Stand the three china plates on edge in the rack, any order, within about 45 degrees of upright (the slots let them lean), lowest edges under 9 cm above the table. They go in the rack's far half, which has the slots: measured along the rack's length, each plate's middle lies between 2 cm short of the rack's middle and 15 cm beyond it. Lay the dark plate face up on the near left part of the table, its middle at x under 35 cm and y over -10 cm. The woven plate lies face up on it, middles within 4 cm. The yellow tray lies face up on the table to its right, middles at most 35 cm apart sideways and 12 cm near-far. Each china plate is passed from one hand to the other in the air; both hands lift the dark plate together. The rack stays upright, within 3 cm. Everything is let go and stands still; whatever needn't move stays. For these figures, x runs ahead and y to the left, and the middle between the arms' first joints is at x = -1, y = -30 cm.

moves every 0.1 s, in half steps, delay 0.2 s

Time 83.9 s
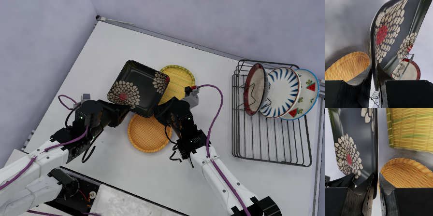C571 R492669312459551576558578479007 L466671312535558573526419552008

R435546458483506500494 L437540444482512502493
R432552459481504501494 L436544442480512503493
R419558453478504499494 L423550436480512503493
R432560459478502499494 L437554438478512504493
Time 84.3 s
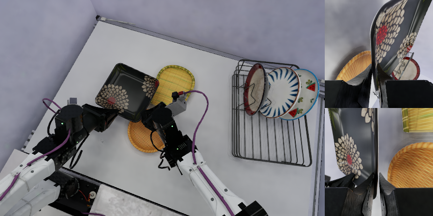C571 R480667307460550577557579479007 L454669308537557573526418551008

R432566455476502498494 L438556435478512504493
R432568453476504498494 L441556437476514505493
R418568449475504496494 L428556433477512502493
R435568456477504496494 L445554437477512502493
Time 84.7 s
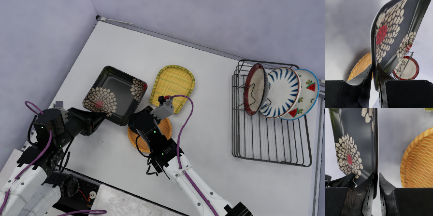C571 R470667304459550577557579479007 L444669304537557574526418550008

R441570456477504496494 L453556441479512501493
R446570456479504495494 L457554446481512501493
R437582455482502496494 L447566447485510499493
R432594455482502496494 L441578449485508499493
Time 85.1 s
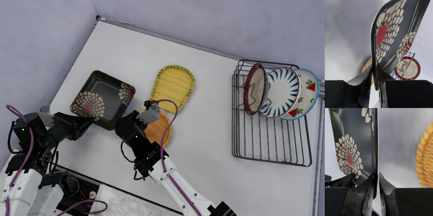C571 R458669299459551576556580477007 L432670300536558573527419552008

R434606454483502495494 L440588454487506498493
R453596460483502494494 L462576461489506498493
R471588468485502495494 L478566470491506499493
R484578474487502494494 L490556478496506499493
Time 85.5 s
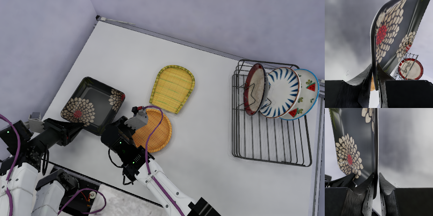C571 R447677295458553574556579476007 L421679295535561571525421556008

R491576482490504495494 L498550484497506499493
R496582482489504493494 L504556482497506497493
R500570483490502495494 L509544484497504497493
R501558485492502495494 L509532484499504496493
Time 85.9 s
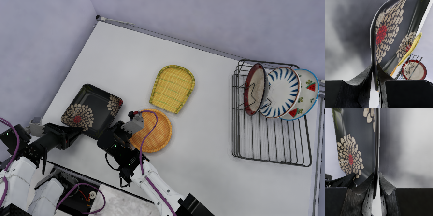C571 R445682293458554573557578475007 L419684294536563569525422558008

R501548485492504496494 L510520486499506496493
R501546485492504496494 L512518485499506496493
R503546484492504496520 L512518485499506496519
R503544484492502496520 L511516483496506495519
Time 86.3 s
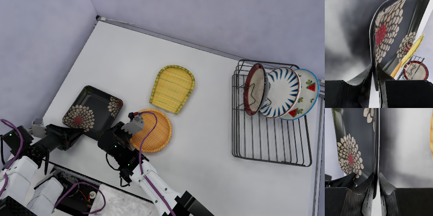C571 R445684293458555573557578474007 L419687294535563569525422557008

R518526468492502495517 L503502467496504495517
R537510455492504495500 L514490439487508483500
R565494457491506493506 L526476426485512482500
R578456469494508496506 L543460427487520481500
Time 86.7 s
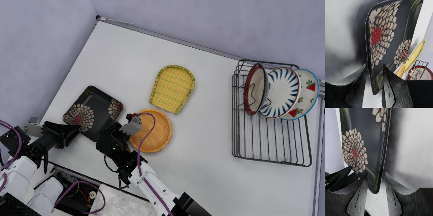C571 R444685291457554572557578476026 L413687295528562573531422554025

R584432497497510499505 L573458431489530487506
R594436517499510496500 L591464435489536487506
R586470520495508491500 L592476443487532483505
R593500521491506486500 L596480448485534488500
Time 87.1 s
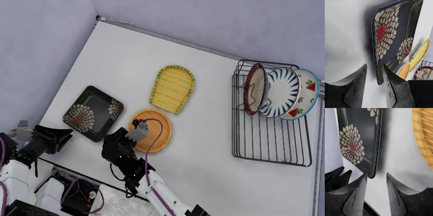C571 R451678286457554573557578476031 L409682290524564573540425553029

R588516514488504485500 L599482451483538495500
R591522511487502488500 L604478451485542506500
R591516516490502489500 L597478450485540512500
R590510518490502491500 L587484447479532512500
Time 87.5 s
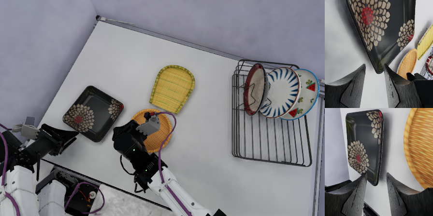C571 R461673292462553576558578475031 L417678287530565570556429542031

R585508518491502493500 L579494443475528513500
R582510515491500493500 L570506442472524517500
R584512514491500493500 L562512441473522520500
R583512517493500494500 L552518445475520524500
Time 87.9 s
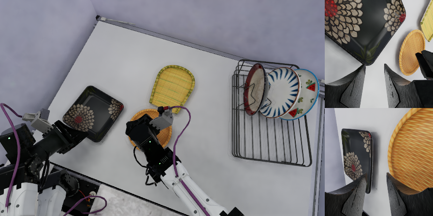C571 R474673298465555576559576473031 L431671286536566566577439519031

R582510515493500494500 L545522447476518528500
R580508515494500496500 L537524450480518533500
R576502517494500496500 L533524456481518537500
R575500517497500497500 L530524459485518540500
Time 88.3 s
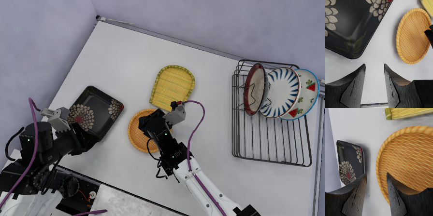C571 R486674303469556576561574471031 L441671282538571560587451503031

R575500517 L527522464490518542500
R576502515497500497500 L526520467495520544500
R576502515 L523518470498520546500
R576502515497500497500 L522516473500522547500
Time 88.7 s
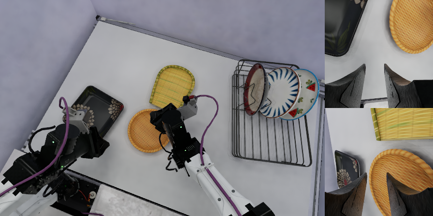C571 R496674308471556578562573471031 L450672278535577553593467486031

R574502516 L520514473500522547500
R572502516497500497500 L520514473501524549500
R572500516 L518512472503526548500
R571502519 L518514472503528550500
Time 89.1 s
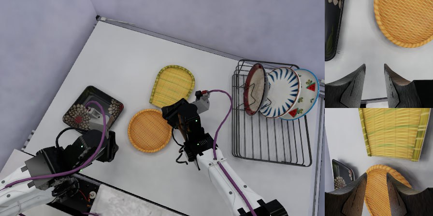C571 R506674312473556578563572470031 L458673276530581551594484471031

R570502521496500499500 L515512471503532550500
R568504524 L511510472505534554500
R565508525497500499500 L509512471505536556500
R563520526 L504512471507536559500
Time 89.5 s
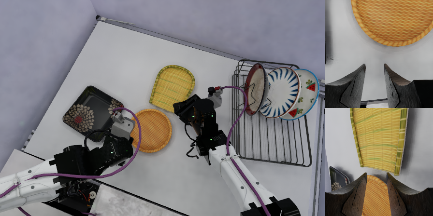C571 R519673317476556580563571469031 L469674274524583550589503454031

R564536523493498498500 L498512471506536562500
R556548526493498498500 L493512470506538564500
R551548528494500500500 L490510472507538566500
R534544534 L488510473508540567500
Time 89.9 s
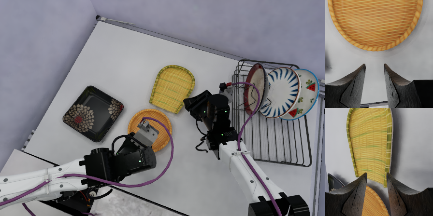C571 R529675321478556580565570469031 L479675272519584551577519439031

R521540539 L488508473508540567500
R511528530 L484508474508540569500
R506520517 L484504474508540569500
R506512504 L483502476511540571500
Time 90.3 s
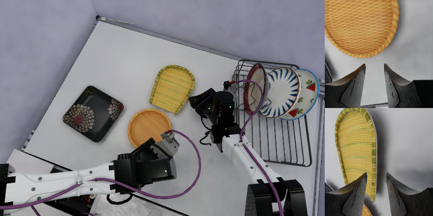C571 R532681326479556580565569468031 L486676270515584552561533428031

R508508504 L479500478510538569500
R507508502 L464498483509530560500
R509510501 L458498485508526557500
R507510502 L456498491507522555500
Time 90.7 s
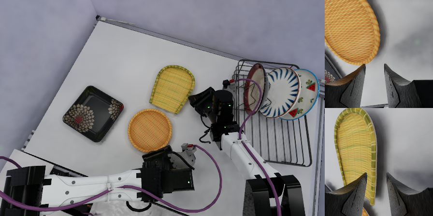C571 R532681327478556580565569470031 L495678267509584554538547420031

R506512498 L461500491507522553500
R501510496 L453500489506516547500
R498508494 L446502492505512543500
R498506494 L443502495504508539500
